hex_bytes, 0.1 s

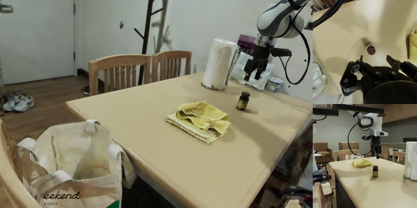R 517 276 1015, 0 100 0, -81 0 -58, 88. Camera 439, 7 43 90, 99 -16 0

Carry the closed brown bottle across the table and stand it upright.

done
